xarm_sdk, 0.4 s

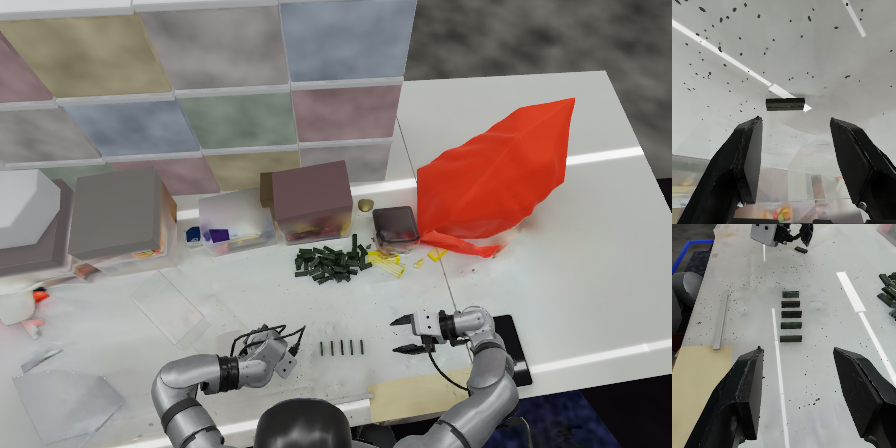R 250 -164 95, -2 88 -47, 100 2 -2, 49. L 265 161 32, 25 38 -89, -79 61 3, 49. Camera 57 -29 1046, 45 -2 -90, -5 -100 -1
right.set_servo_cartesian([250.2, -163.6, 94.8, -177.6, -61.8, 88.8])
right.set_gripper_position(522)
left.set_servo_cartesian([265.4, 160.6, 32.0, 177.8, 26.7, -128.4])
left.set_gripper_position(518)

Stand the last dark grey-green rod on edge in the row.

right.set_servo_cartesian([250.2, -163.5, 94.7, -177.5, -61.8, 88.8])
right.set_gripper_position(536)
left.set_servo_cartesian([272.4, 160.6, 35.8, 179.1, 27.7, -127.8])
left.set_gripper_position(529)
